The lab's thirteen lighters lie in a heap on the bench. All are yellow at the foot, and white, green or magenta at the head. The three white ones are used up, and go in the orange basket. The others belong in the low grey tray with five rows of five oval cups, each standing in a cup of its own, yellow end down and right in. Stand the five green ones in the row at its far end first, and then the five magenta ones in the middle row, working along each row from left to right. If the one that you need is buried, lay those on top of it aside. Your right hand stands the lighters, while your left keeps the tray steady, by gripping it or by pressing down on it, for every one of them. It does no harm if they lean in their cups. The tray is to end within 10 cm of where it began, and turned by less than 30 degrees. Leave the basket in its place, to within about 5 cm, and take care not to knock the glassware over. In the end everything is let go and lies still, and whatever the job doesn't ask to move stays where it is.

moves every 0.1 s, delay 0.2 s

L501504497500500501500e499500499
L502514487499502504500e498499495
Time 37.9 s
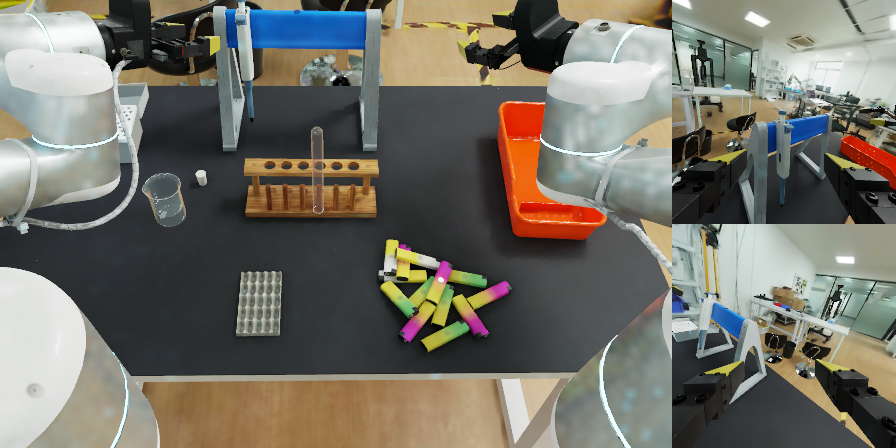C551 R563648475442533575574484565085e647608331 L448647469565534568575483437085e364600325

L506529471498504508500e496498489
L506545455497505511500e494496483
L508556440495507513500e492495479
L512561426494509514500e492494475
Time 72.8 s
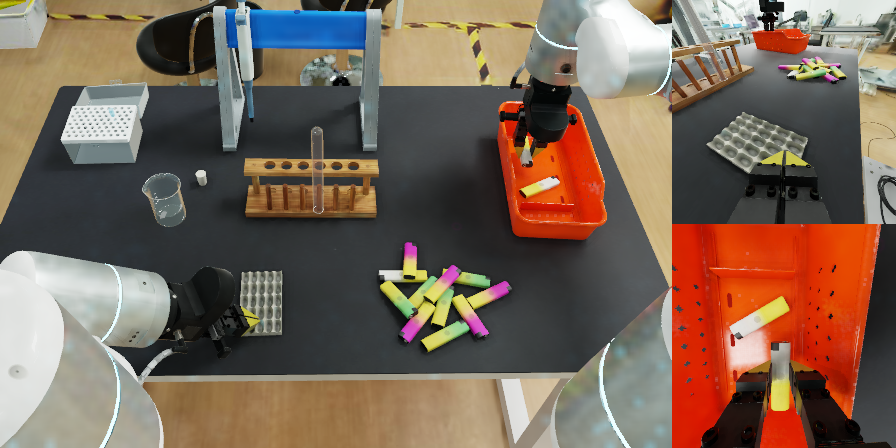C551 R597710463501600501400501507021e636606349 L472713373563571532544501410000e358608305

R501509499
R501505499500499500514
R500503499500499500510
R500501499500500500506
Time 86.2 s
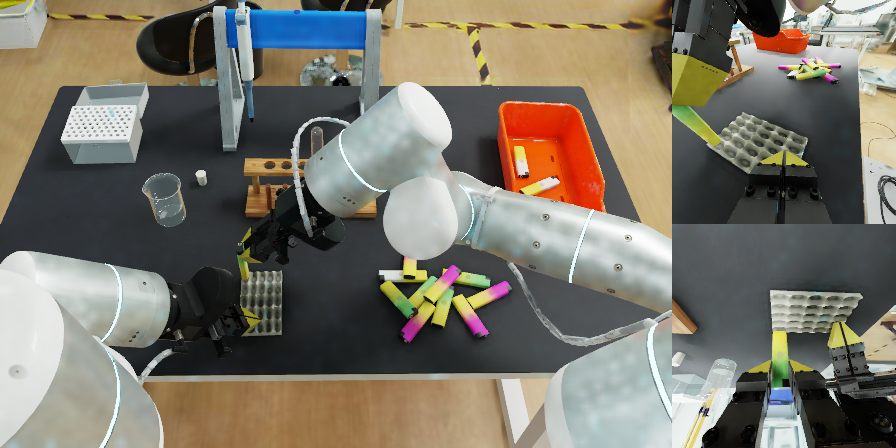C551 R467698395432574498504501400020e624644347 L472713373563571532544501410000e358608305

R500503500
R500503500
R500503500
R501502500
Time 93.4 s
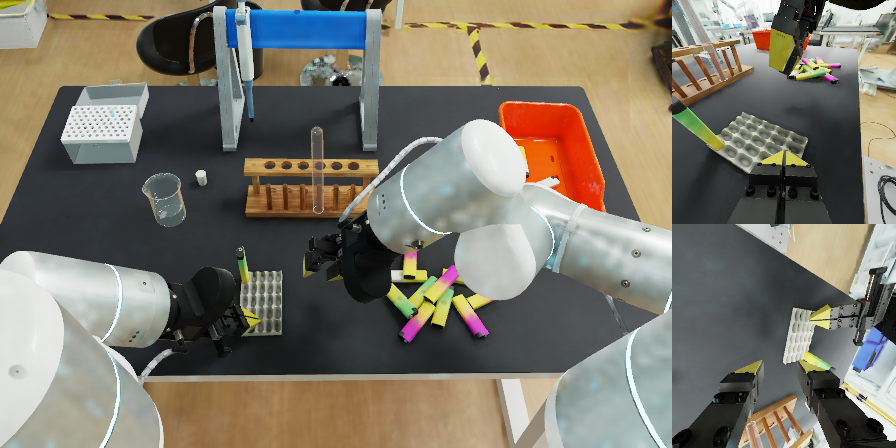C551 R497701387447583517415449487041e643633325 L472713373563571532544501410000e358608305

R514505495491522502500e507495486
R514504495491522502500e507495486
R514505495491522502500e507495486
R514504495492522503500e507495485
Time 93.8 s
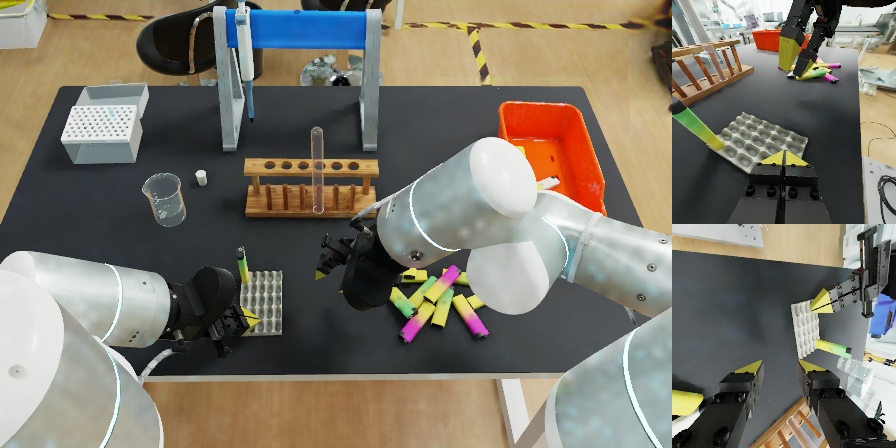C551 R502703385451585521418447522041e646631320 L472713373563571532544501410000e358608305

R514503495492522504500e507495485
R514503494492522504500e506495485
R514504494492522503500e506495485
R513503494492521504500e505495486
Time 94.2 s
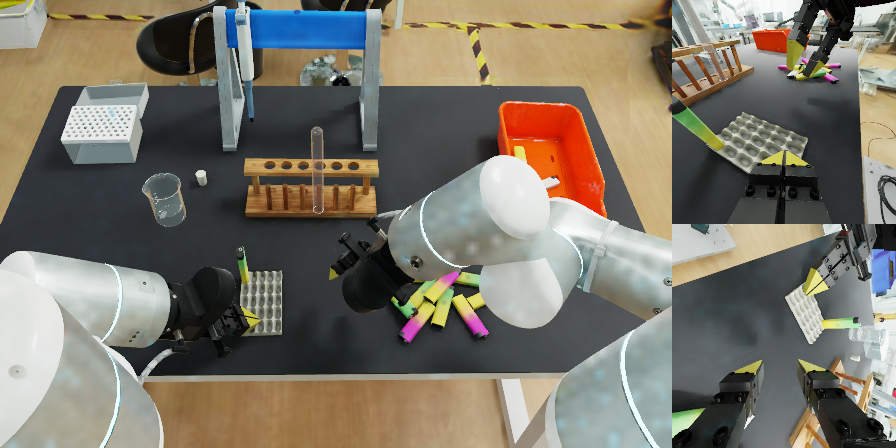C551 R507704384454585526434448554041e648629315 L472713373563571532544501410000e358608305

R513502495493521505500e505495486
R513502496493522505500e505494485
R513502495493521504500e505495486
R512501495494521505500e504494486
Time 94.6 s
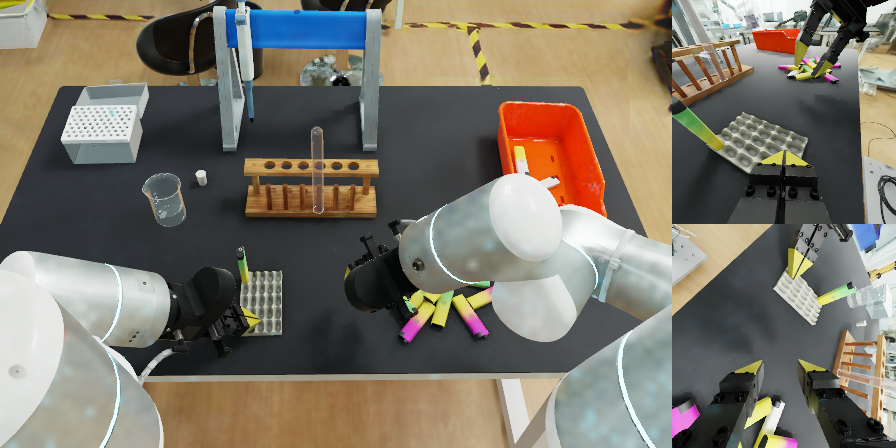C551 R512705383458585531459452577041e650627309 L472713373563571532544501410000e358608305

R512500496494521505500e504494486
R512500496494520506500e504494486
R512500496495520506500e504494486
R512501496495520506500e504494486
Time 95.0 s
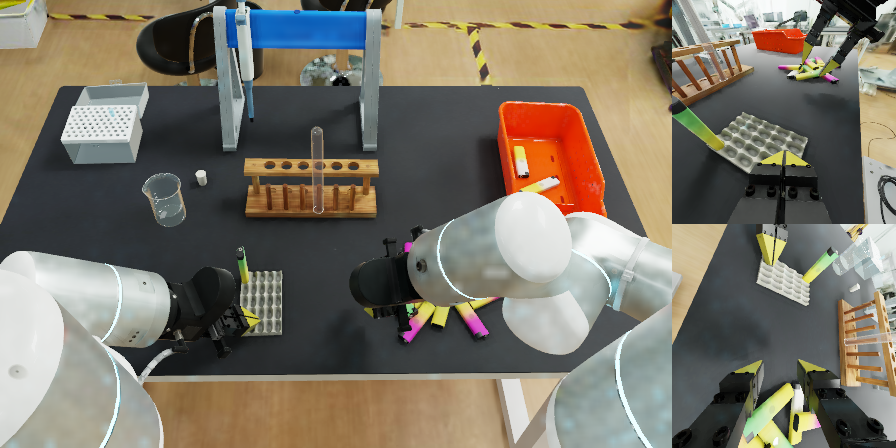C551 R517706381462585535489458590041e652625304 L472713373563571532544501410000e358608305

R511500496495518506500e503495487
R511500496496518506500e503495487
R511500496496518506500e503495488
R509499496496517506500e502495488
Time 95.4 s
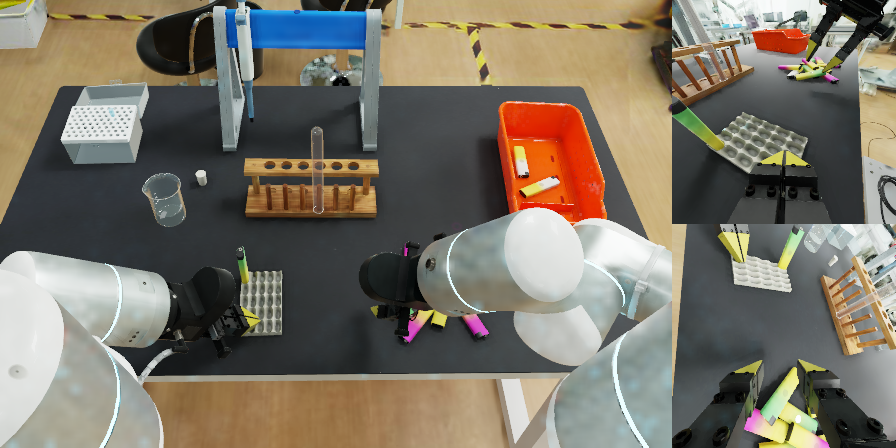C551 R521705380464584540520465592041e653623299 L472713373563571532544501410000e358608305

R509499496496516506500e502495489
R509499497497516506500e502495489
R509499498497515505500e502495489
R508499497498514505500e501496490
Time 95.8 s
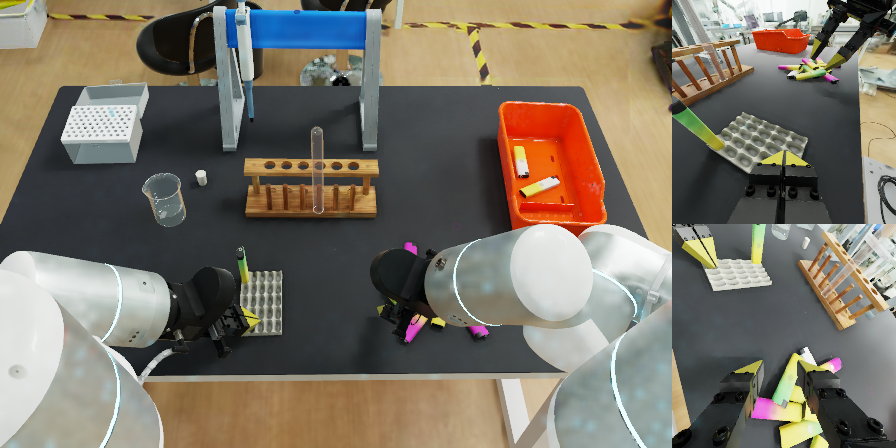C551 R525705379467584544545473585041e654621295 L472713373563571532544501410000e358608305

R508498498498514506500e501495490
R508498498498513506500e501495491
R507499498498512505500e501496491
R506500497498511504500e501497492
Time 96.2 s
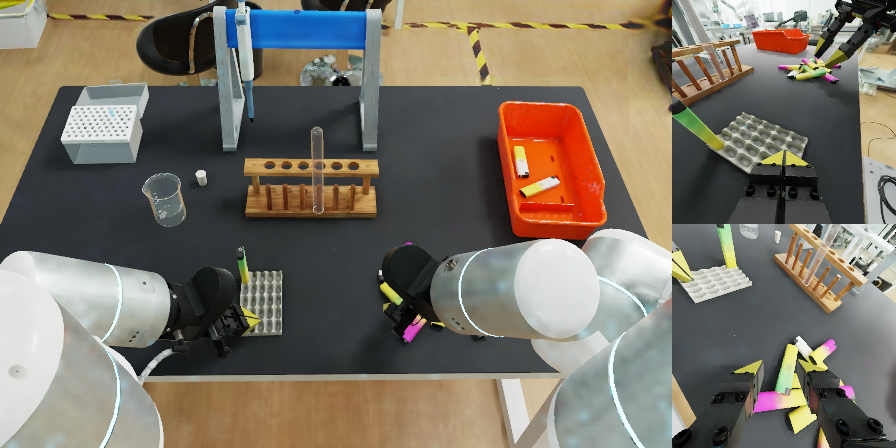C551 R528704379470582548564481574041e654619291 L472713373563571532544501410000e358608305

R506499497498510504500e501497493
R506499498499509504500e501496493
R505499499499508504500e501497494
R504499499499507503500e500498495
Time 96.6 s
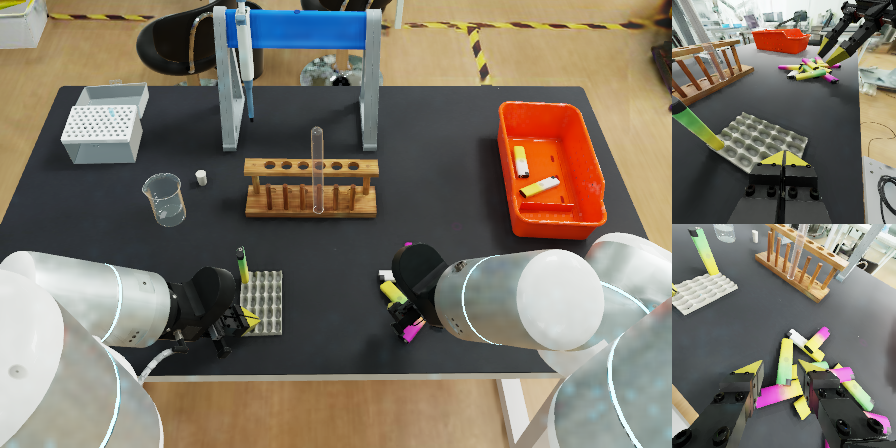C551 R531704378472582550576487563041e655618289 L472713373563571532544501410000e358608305

R504499499499506503500e500498495
R503499499499505503500e500498496
R503500500499504502500e500498497
R502500499500503501500e500499498
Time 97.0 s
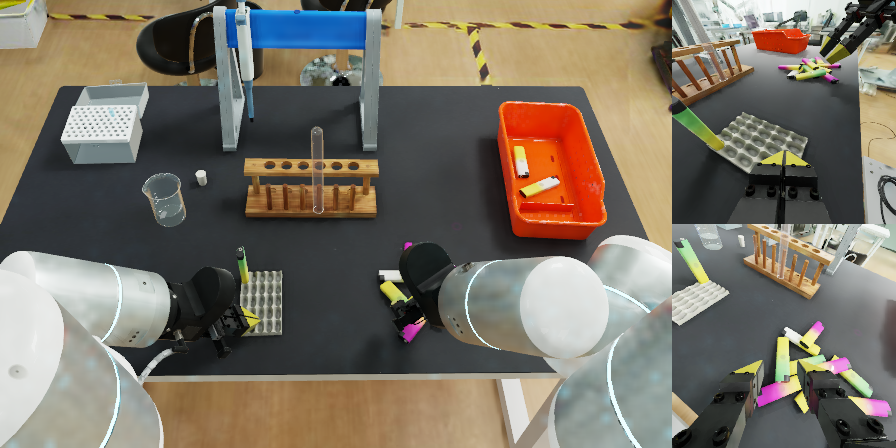C551 R532703378473581552582492556041e655617287 L472713373563571532544501410000e358608305

R502500499e500499499
Re500499499
hold
hold
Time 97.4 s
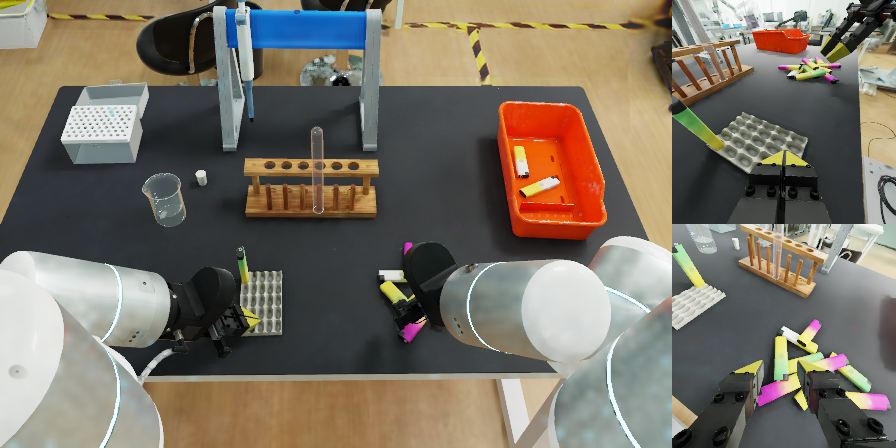C551 R533703378473581553584493553041e655617286 L472713373563571532544501410000e358608305

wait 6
R500506502499501501489
R500511503498501501489
R501515505497501501493
R500515505
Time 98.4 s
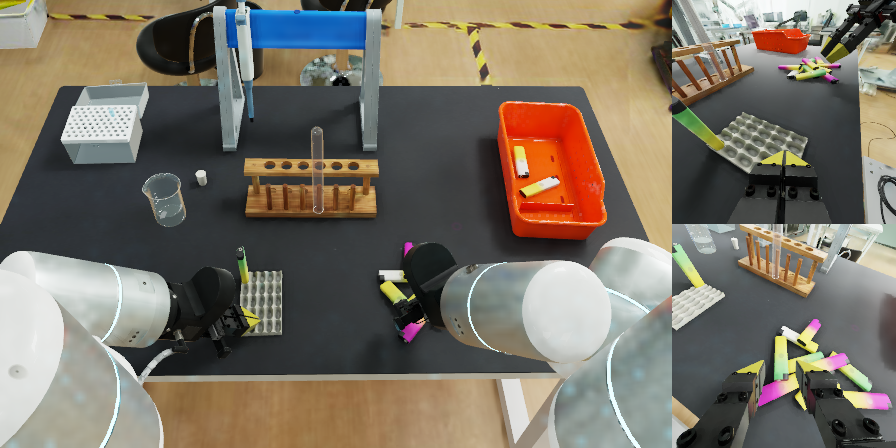C551 R533704378473581552585494553035e655617286 L472713373563571532544501410000e358608305

R500512505
R499509503
R499507502
R499507502
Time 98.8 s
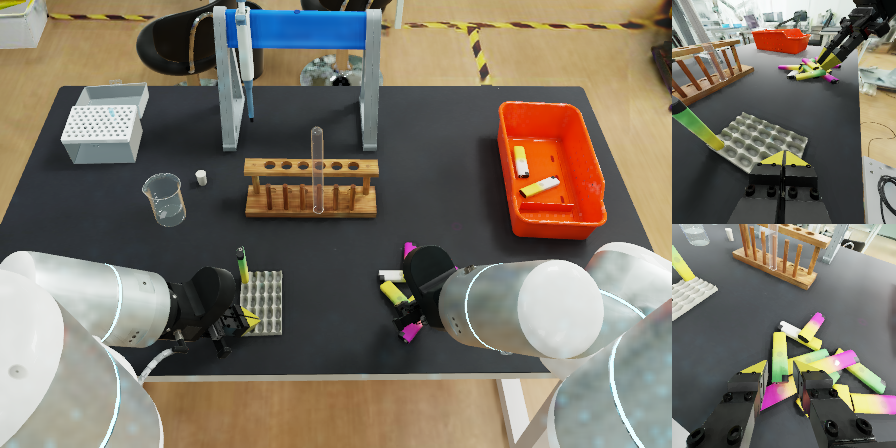C551 R533709379473582551585496552031e654620288 L472713373563571532544501410000e358608305

R499507502
R499507502
R499505502
R499503502
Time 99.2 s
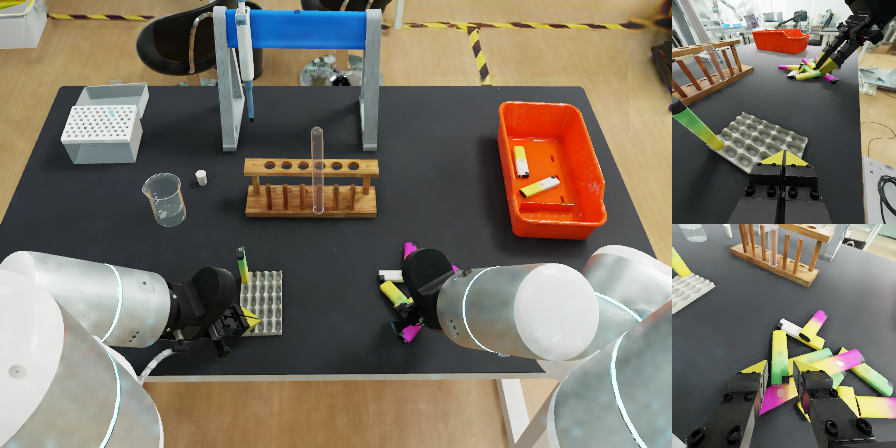C551 R533711380473582551585496552031e654622288 L472713373563571532544501410000e358608305

R499502501499500500481
R499501501499500500481
R500501501500499500489
R500501501500499500492
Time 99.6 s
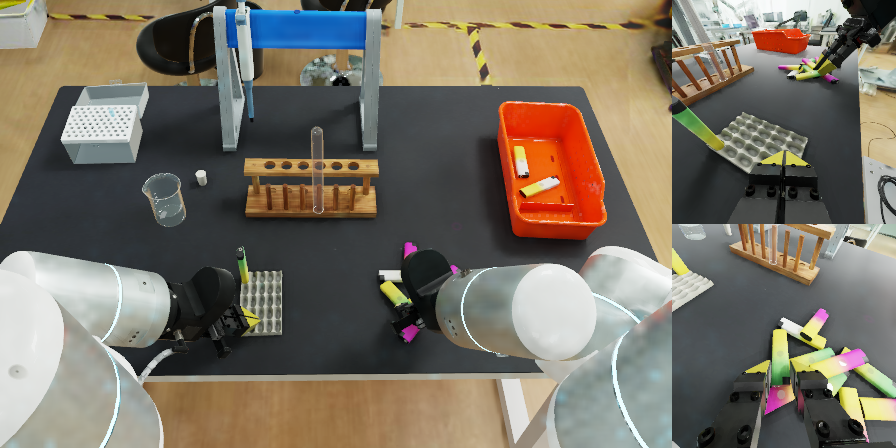C551 R532712380473582550585497552022e654623289 L472713373563571532544501410000e358608305

R500501501500500500492
R500500500500500500492
R500496500
R500492500
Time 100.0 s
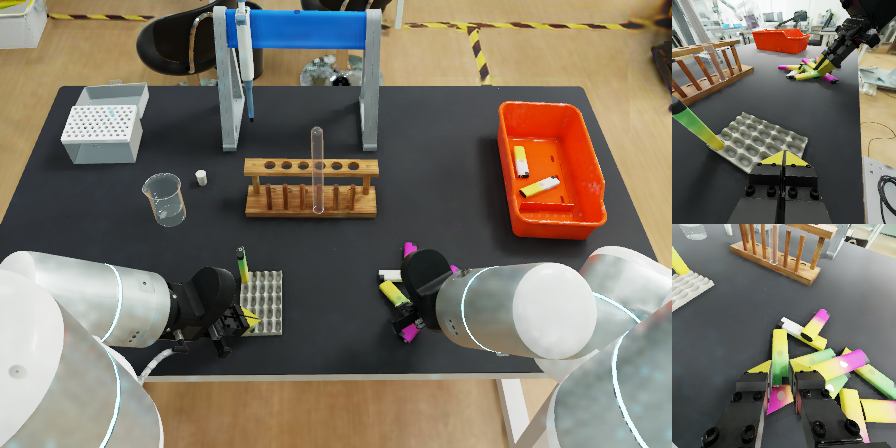C551 R532712380472582550585497552020e654622289 L472713373563571532544501410000e358608305

R500482500
R499473501
R499459502
R498449502
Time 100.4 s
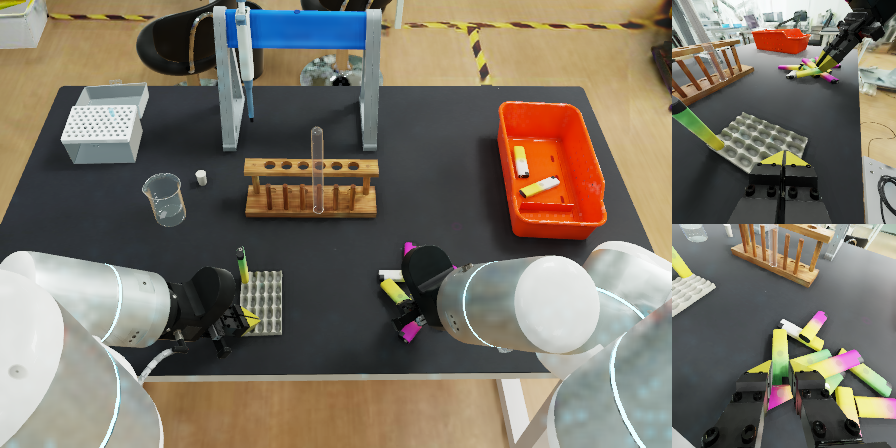C551 R533709380473583549585497552020e654619289 L472713373563571532544501410000e358608305

R498444502
R498443502
R499443502
R499443502
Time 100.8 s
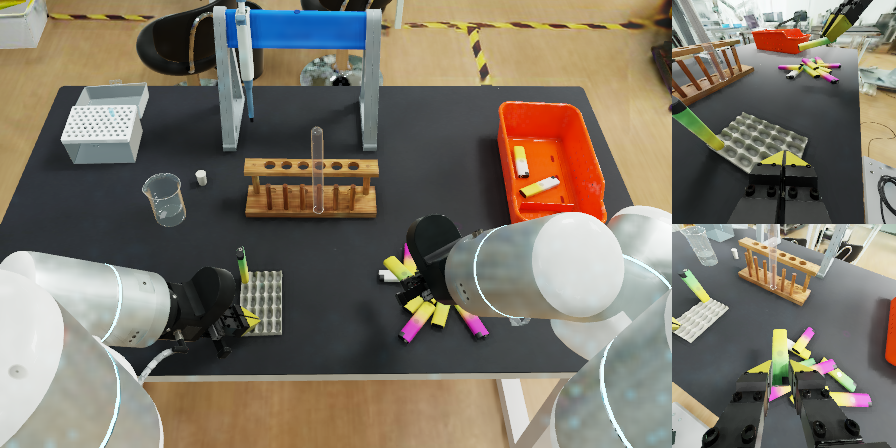C551 R533691380473583549585498552020e656609288 L472713373563571532544501410000e358608305

R499464502
R499484503e500489501
R499497501e500495502
hold
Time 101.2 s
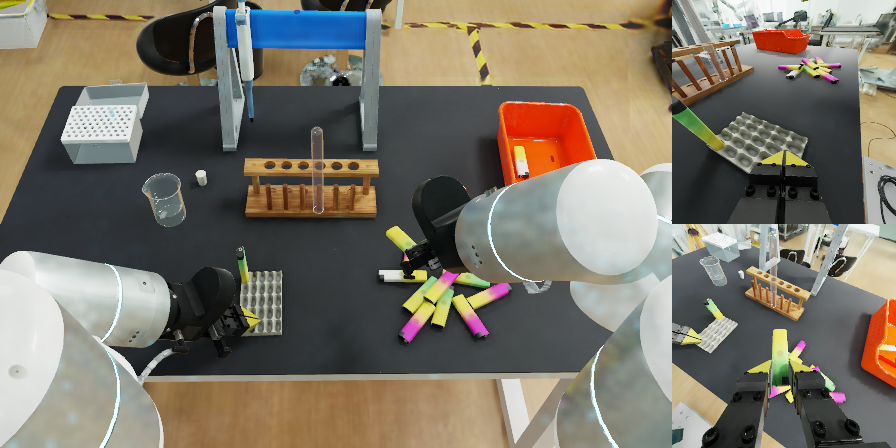C551 R533675380472582550585497552020e656598286 L472713373563571532544501410000e358608305

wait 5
Re500499501
R500500500500499499490e500500501
R499501500500498499490e500501502
R497501500500496499490e500502503
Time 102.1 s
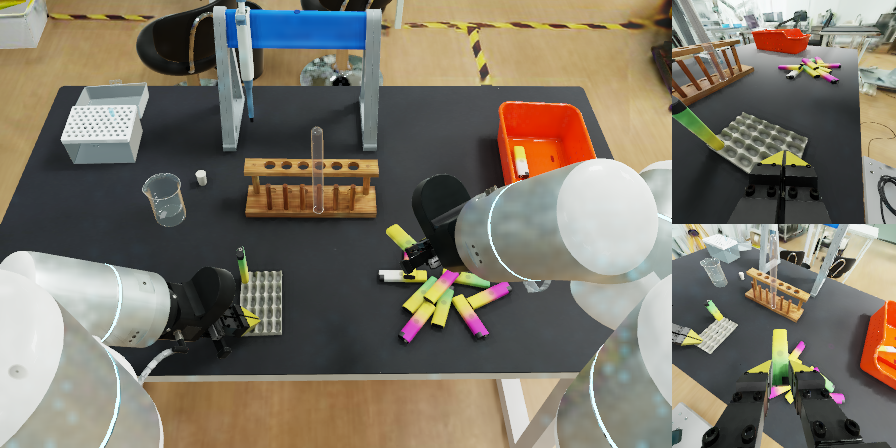C551 R532675380472582550585496553020e656597286 L472713373563571532544501410000e358608305

R497502500500495498490e500503503
R497504500500494498490e500504504
R496504500501493497490e500504505
R496505500501492497490e500504506
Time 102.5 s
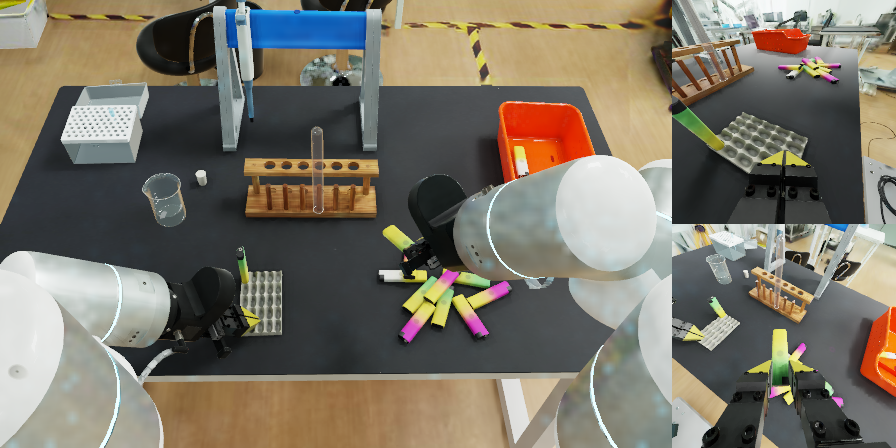C551 R531675380471582549582494557020e657598287 L472713373563571532544501410000e358608305

R495505500501491497490e500505507
R496506501500490496490e500506507
R495507501501489496490e500507508
R494506501501488496490e500507509
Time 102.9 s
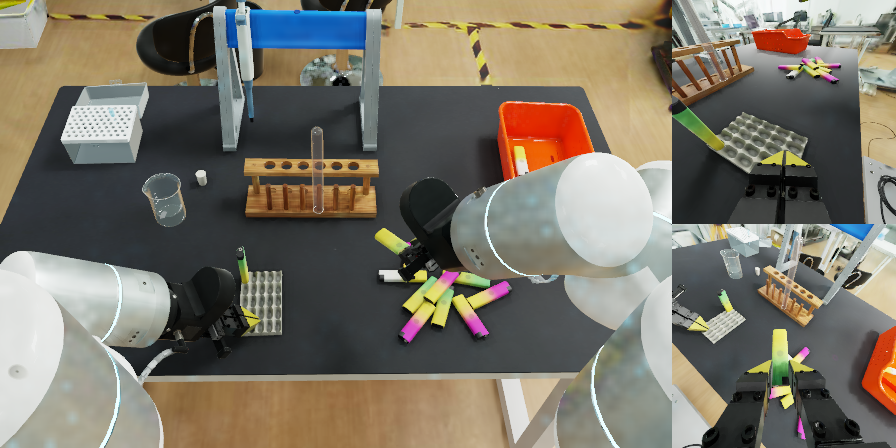C551 R529676380469583547573489567020e657599289 L472713373563571532544501410000e358608305

R493507500501487496490e499507510
R493507501502487496490e499508511
R492508500502486495490e499508511
R491508500502485495490e499509512
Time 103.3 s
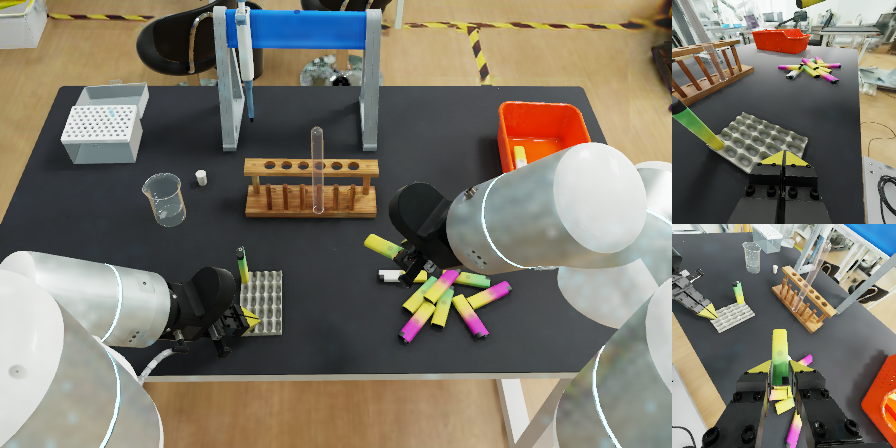C551 R527677381466583544559483579020e656601293 L472713373563571532544501410000e358608305

R491508501503484495490e499509512
R491509501503483496490e498509512
R490509500503482496490e498509513
R491509501503482495490e498510513
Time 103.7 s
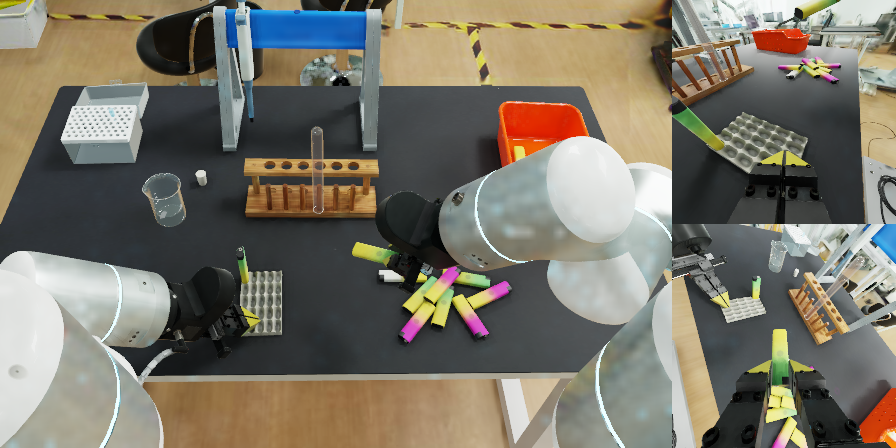C551 R523680381463584540538475589020e656605297 L472713373563571532544501410000e358608305

R490509501504482495490e497510514
R489509501505481496490e497510514
R488509501505481496490e497510515
R489510501505481496490e496511515
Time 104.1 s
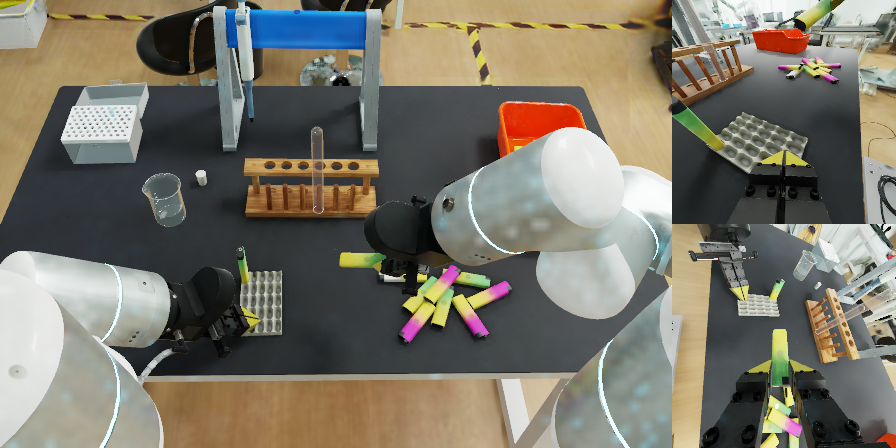C551 R519682381458584534510467594020e655608302 L472713373563571532544501410000e358608305

R488509501505479496490e496511515
R488509501506479496490e496510515
R488509502507479496490e495510516
R488509501507479496490e495510516
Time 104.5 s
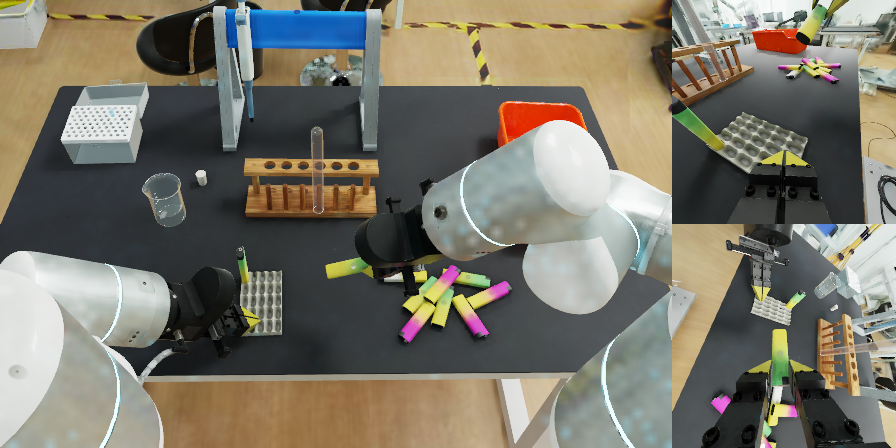C551 R514685382454584529480458589020e654612307 L472713373563571532544501410000e358608305

R488510502507479497490e494511516
R487509502508479497490e494511516
R487510502508478497490e494511516
R486509502508478497490e493510516
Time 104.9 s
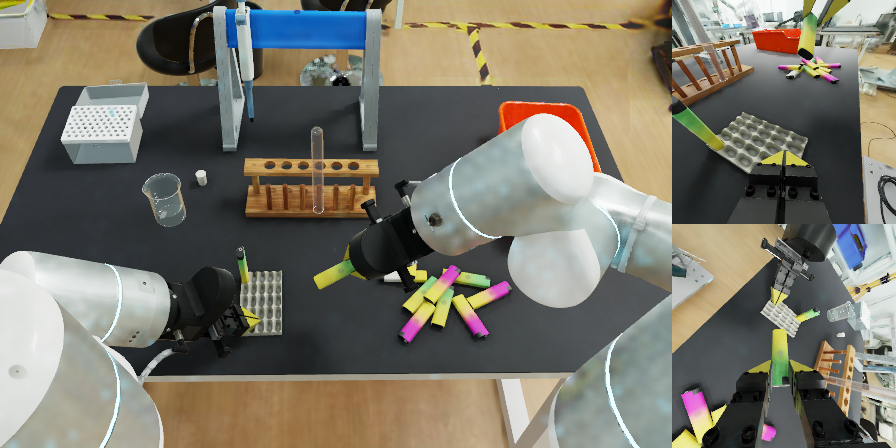C551 R509687382450583524452450572020e652616313 L472713373563571532544501410000e358608305

R487509503509479498490e493510516
R487509502510478498490e493509516
R487509502509478498490e492509516
R486509503509479498490e492510516
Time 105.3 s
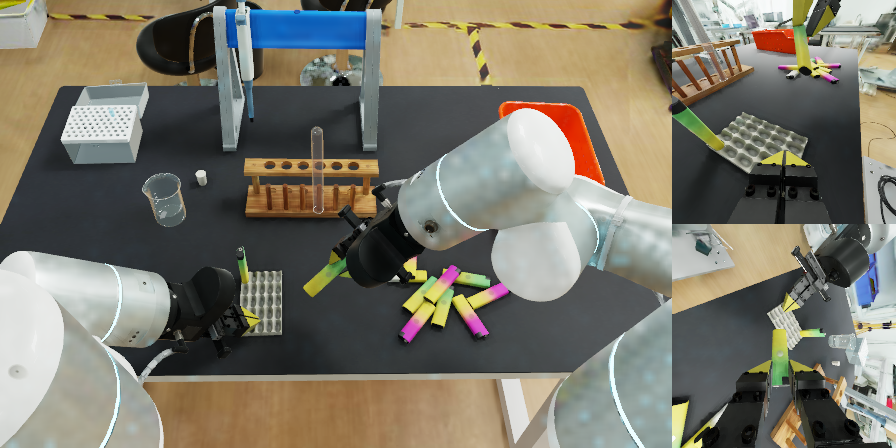C551 R504689383446582519430444545020e650620319 L472713373563571532544501410000e358608305

R486508504510479498490e491509516
R487508503511479499490e492509515
R487508503511479499490e492508515
R487509503510479499490e491508515
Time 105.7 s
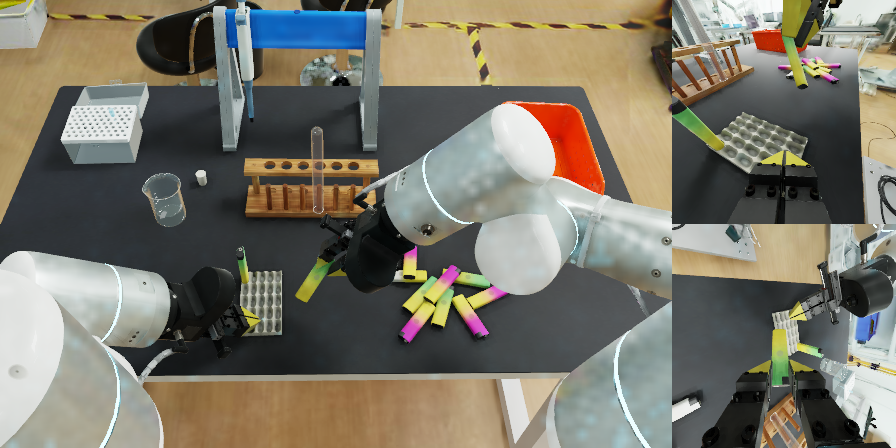C551 R498691384443581514420442511020e647623325 L472713373563571532544501410000e358608305

R486507504510479500490e490508515
R487507504511480500490e491508514
R487508504511481500490e491507514
R487507504511481500490e490507514
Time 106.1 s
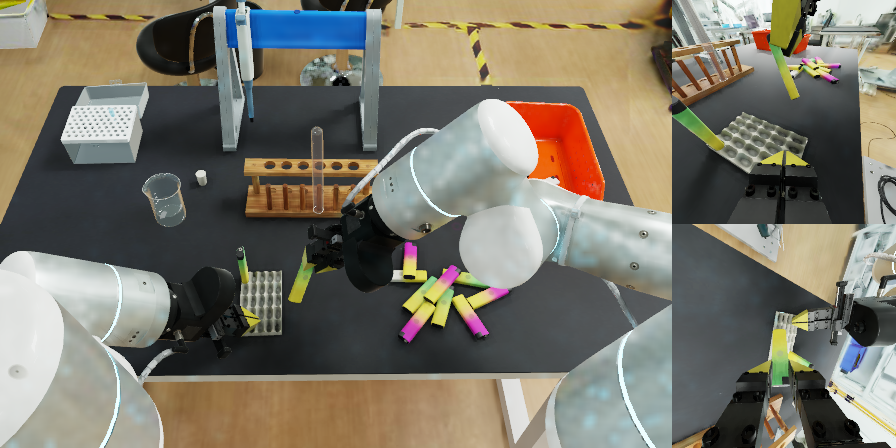C551 R493693386440579510421443476020e643626330 L472713373563571532544501410000e358608305

R487507504511482500490e490507514
R487506504511482500490e490506513
R487505504511482500490e490506513
R488505505511483500490e491505512
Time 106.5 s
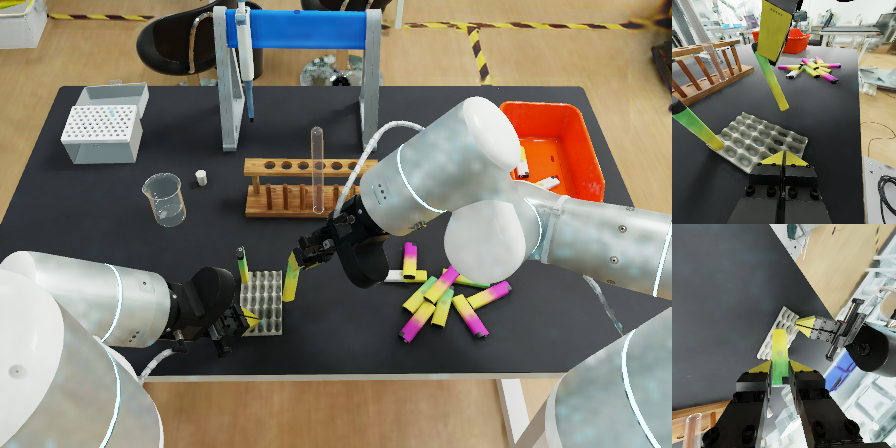C551 R488695388437578506432450446020e640628335 L472713373563571532544501410000e358608305

R488505505511483501490e491505512
R489505505511484501490e491504511
R489506505510485501490e491504511
R489505504510485501490e491504510
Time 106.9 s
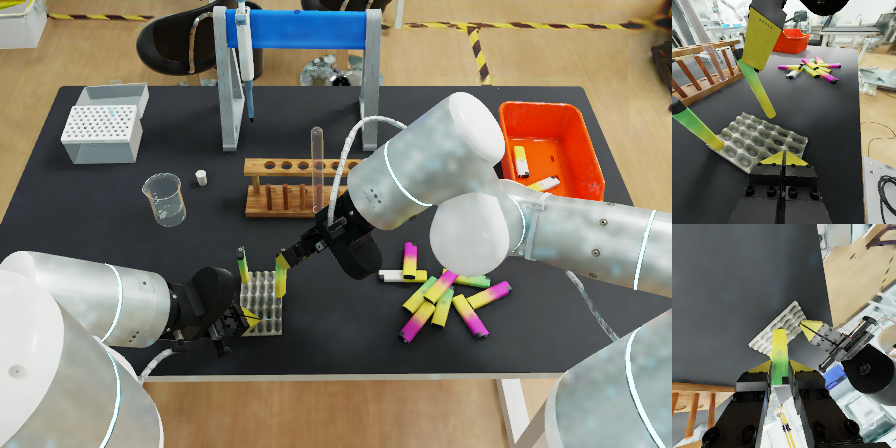C551 R483696390435576504450461423020e636630340 L472713373563571532544501410000e358608305

R490504504510486501490e491504510
R490504504509487501490e492503509
R491504504509488500490e492503509
R491503505509489500490e492503508
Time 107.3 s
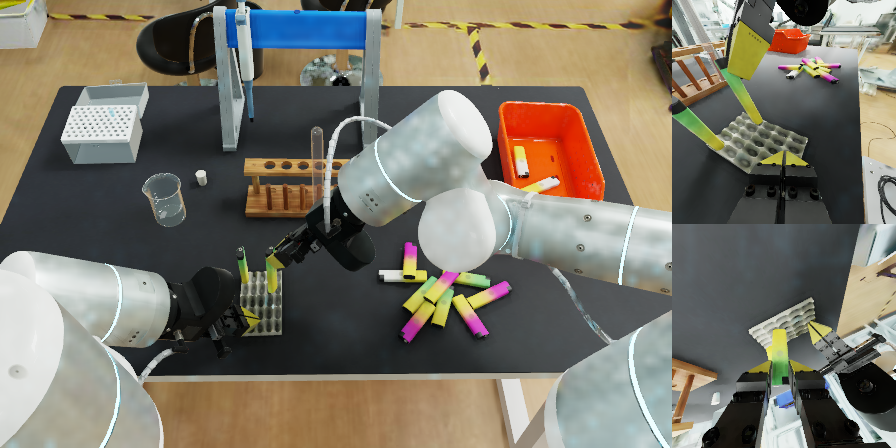C551 R479697391433575501469474409020e633632344 L472713373563571532544501410000e358608305

R492503504508489501490e493503507
R492503504507489501490e493502507
R493504503507491501490e494502507
R493502503507492501490e494502506
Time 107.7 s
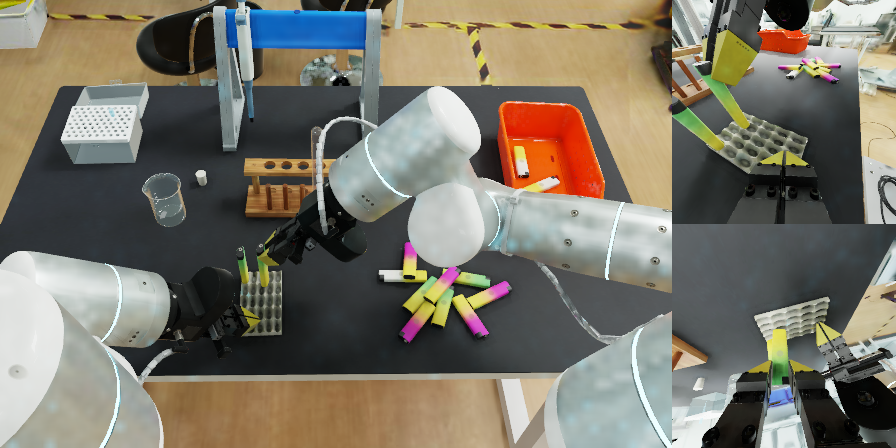C551 R475697393432574500484485402020e631633347 L472713373563571532544501410000e358608305

R495503502506492500490e495502505
R495502503505493500490e495502505
R496502503504494500490e496501504
R497502502503495500490e497501503
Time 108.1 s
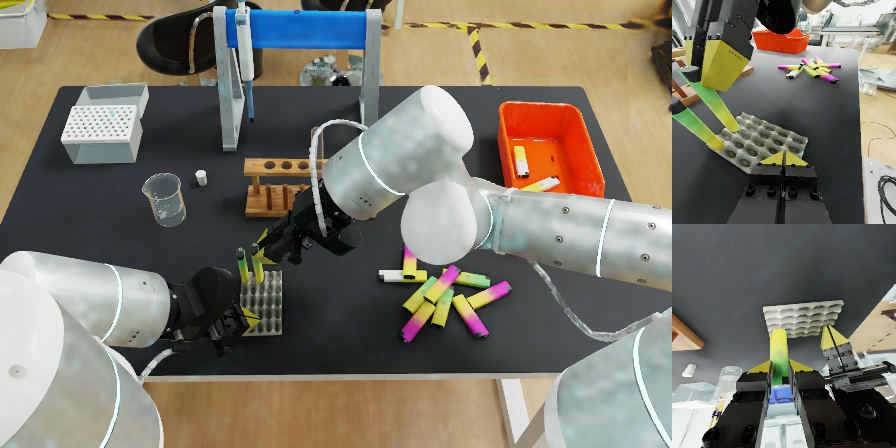C551 R473697394432573499496495400020e629633349 L472713373563571532544501410000e358608305

R497502501503496500490e497501502
R498502501502497501490e498501502
R499502500e499500501
R500503500e499500500
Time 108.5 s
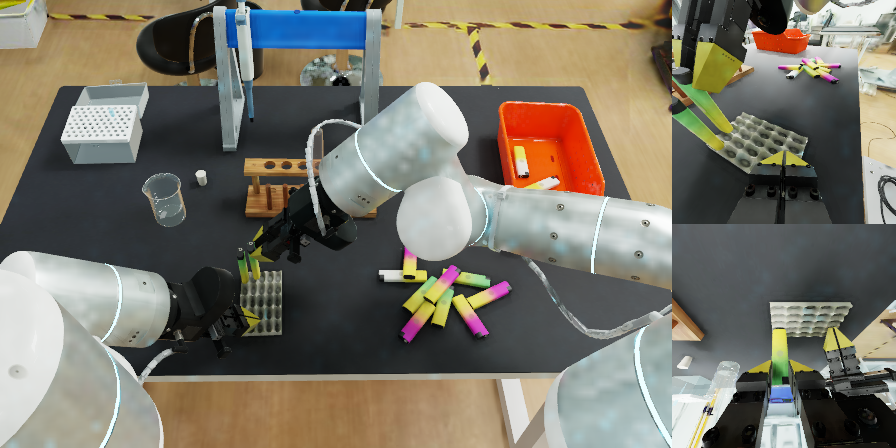C551 R471697395431573498502500400020e627634350 L472713373563571532544501410000e358608305

R500502499
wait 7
R499502501500501501490
R499503501499503503490
R500504501499503503490
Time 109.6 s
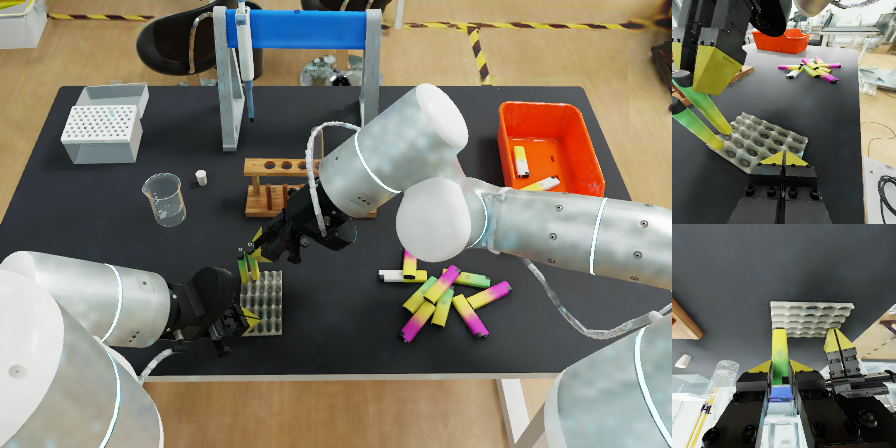C551 R471698395431572498503500400020e627634350 L472713373563571532544501410000e358608305

R502505500
R502502500
hold
hold
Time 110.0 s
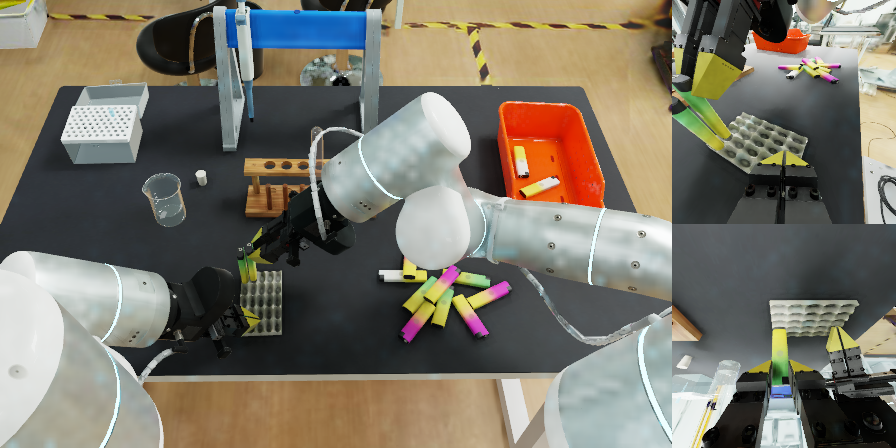C551 R471698395429570499501499400020e627637348 L472713373563571532544501410000e358608305

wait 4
R499500500
R498501500
hold
hold
R499502500
R499503500
R500503500
R500503500
R500503500
R500503500
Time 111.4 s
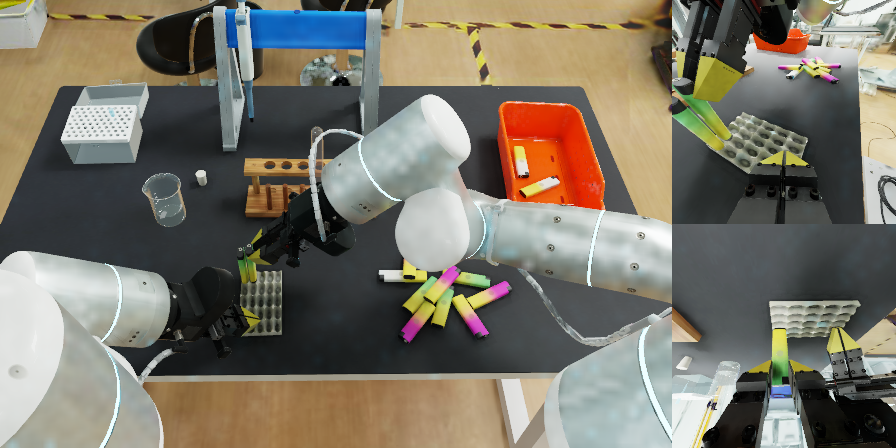C551 R471699395429570499500499400020e627637348 L472713373563571532544501410000e358608305

R500504500
R500504501
R500504500
R501504500
